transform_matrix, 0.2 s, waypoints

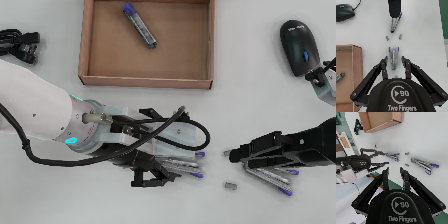R 408 -116 117, -2 65 -76, -13 -75 -64, 40. L 417 -9 52, -5 -49 -87, -100 10 0, 50. Camera 299 -2 847, 25 1 -97, 0 -100 -1
right matrix: 0.991 -0.129 -0.016 0.408 -0.088 -0.754 0.651 -0.116 -0.096 -0.644 -0.759 0.117; gripper: 0.040
left matrix: -0.084 -0.995 -0.051 0.417 -0.868 0.098 -0.487 -0.009 0.490 0.003 -0.872 0.052; gripper: 0.050

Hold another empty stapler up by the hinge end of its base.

right matrix: 0.992 -0.127 -0.012 0.408 -0.089 -0.753 0.652 -0.116 -0.092 -0.646 -0.758 0.118
left matrix: -0.083 -0.995 -0.049 0.417 -0.867 0.096 -0.489 -0.009 0.491 0.002 -0.871 0.052
